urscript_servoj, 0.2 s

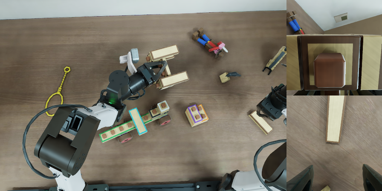R joints -31 94 72 -65 -1 110, 261 -396 118, 5 -1 -100, -64 77 -4, 52. L joints -28 110 46 61 29 -73, 404 -45 172, 56 -83 -5, -20 -19 96, 31. Camera 29 31 896, 35 -1 -94, -3 -100 0
servoj([-0.5408, 1.6338, 1.2597, -1.1430, -0.0254, 1.9202]) # right
rq_move(112) # right
servoj([-0.4858, 1.9176, 0.8050, 1.0601, 0.5115, -1.2711]) # left
rq_move(170) # left

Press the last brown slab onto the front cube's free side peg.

servoj([-0.5748, 1.6649, 1.2134, -1.0927, -0.0104, 1.9296]) # right
rq_move(109) # right
servoj([-0.4824, 1.9184, 0.8064, 1.0497, 0.5073, -1.2663]) # left
rq_move(255) # left
